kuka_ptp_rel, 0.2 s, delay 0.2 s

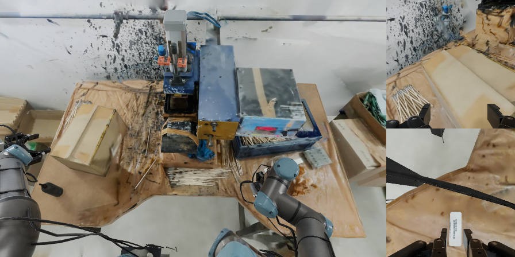R joints 58 -99 147 -137 -90 37, 321 -277 28, 0 0 -100, 94 35 0, 27. L joints 142 -71 101 -125 -144 -86, 431 642 224, 67 -46 -58, -65 -75 -15, 80. Camera 77 16 996, 50 2 -87, 4 -100 0

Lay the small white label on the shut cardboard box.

R: GRIP(26.9)
L: PTP_REL {A1 0.12, A2 0.16, A3 -0.44, A4 0.69, A5 0.07, A6 0.21}
L: GRIP(87.6)
